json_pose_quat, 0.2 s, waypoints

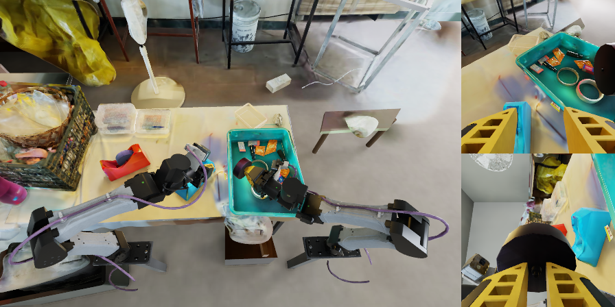R 222 -70 227, 68 72 -13, -6 -12 -99, 13. L 249 80 251, 67 -56 -49, -65 -76 -2, 42. Camera -144 17 987, 50 -3 -87, -3 -100 2
{"right": {"position": [0.222, -0.070, 0.227], "rotation": [0.610, -0.704, 0.262, -0.254], "gripper": 0.013}, "left": {"position": [0.249, 0.080, 0.251], "rotation": [0.167, 0.808, -0.301, 0.479], "gripper": 0.042}}

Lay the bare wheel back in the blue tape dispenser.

{"right": {"position": [0.260, -0.019, 0.238], "rotation": [0.653, -0.668, 0.252, -0.253], "gripper": 0.000}, "left": {"position": [0.249, 0.067, 0.253], "rotation": [0.184, 0.791, -0.309, 0.495], "gripper": 0.039}}
